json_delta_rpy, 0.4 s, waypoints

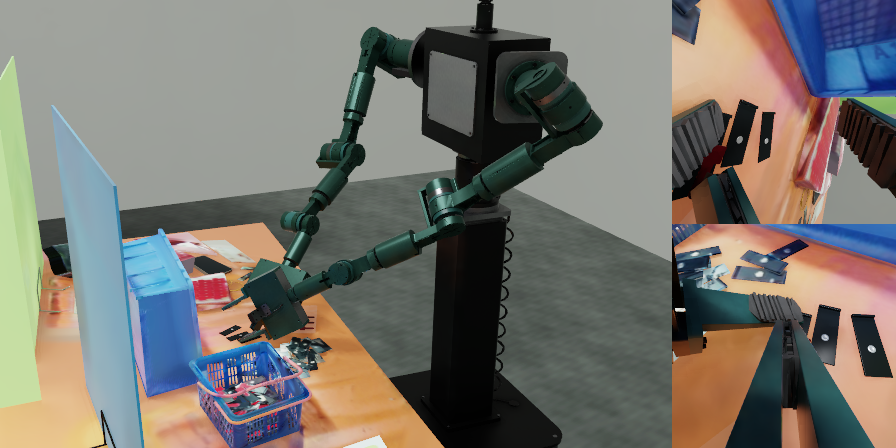R 552 30 32, 62 42 -66, 57 -82 0, 0. L 600 34 52, 72 -46 -52, 36 -38 85, 80. Camera 932 1682 911, -31 -89 -34, -94 34 0

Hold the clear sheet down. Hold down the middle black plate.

{"right": {"position": {"x": -9.8, "y": -4.9, "z": 17.9}, "rotation": {"roll": 0.1, "pitch": 0.1, "yaw": -0.1}, "grip": 0.25}, "left": {"position": {"x": 1.3, "y": -2.1, "z": 17.7}, "rotation": {"roll": 0.4, "pitch": -0.1, "yaw": 0.2}}}
